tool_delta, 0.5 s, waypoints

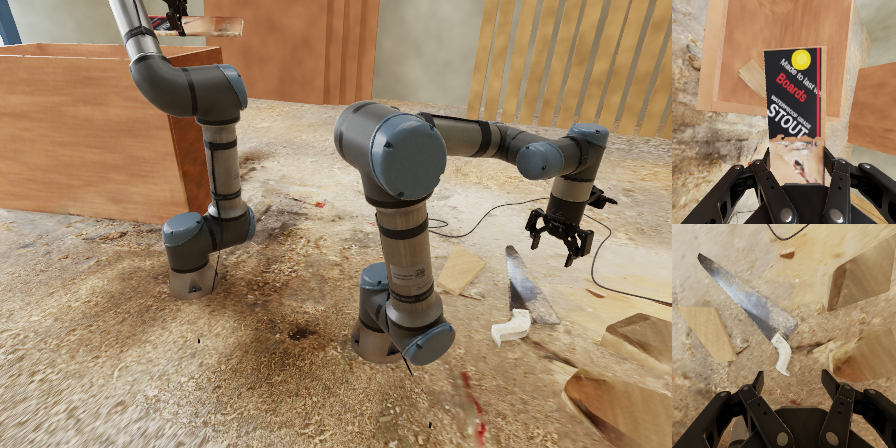R 526 550 825, 0 100 0, 51 0 -86, 87. L -511 78 1511, -1 80 60, 2 -60 80, 74. Camera 791, 0 48 87, 100 0 0

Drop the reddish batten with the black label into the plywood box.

R500500500500500500501 L720568565489530461460
